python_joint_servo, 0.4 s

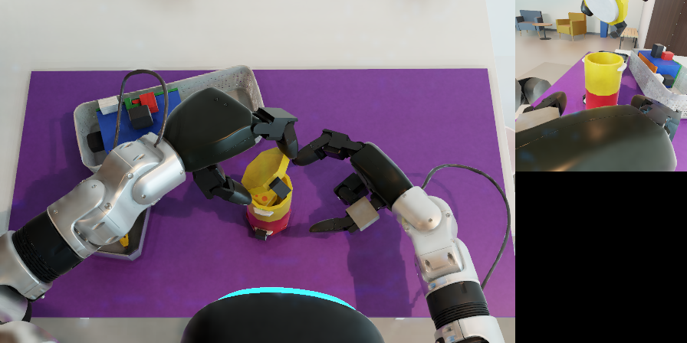R joints -19 -20 19 21 4 3 25, 299 -22 77, -28 95 -14, 96 29 5, 78, tips -33 35 136, -36 126 128, -56 41 57. L joints -37 55 -41 -22 2 12 -13, 277 26 185, -15 -55 -82, 70 -65 31, 55, tips 7 51 133, 7 116 137, 44 42 57. Camera 13 6 855, 37 4 -93, 8 -100 -1
right.servo_j([-0.340, -0.357, 0.324, 0.363, 0.063, 0.055, 0.435])
right.gripper.move(0.078)
right.move_thumb(-0.033, 0.035, 0.136)
right.move_index(-0.036, 0.126, 0.128)
right.move_middle(-0.056, 0.041, 0.057)
left.servo_j([-0.654, 0.966, -0.711, -0.383, 0.027, 0.211, -0.220])
left.gripper.move(0.055)
left.move_thumb(0.007, 0.051, 0.133)
left.move_index(0.007, 0.116, 0.137)
left.move_middle(0.044, 0.042, 0.057)

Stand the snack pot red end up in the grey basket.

right.servo_j([-0.339, -0.353, 0.321, 0.364, 0.067, 0.052, 0.437])
right.gripper.move(0.084)
left.servo_j([-0.947, 0.844, -1.115, -0.529, 0.630, 0.651, -0.560])
left.gripper.move(0.011)
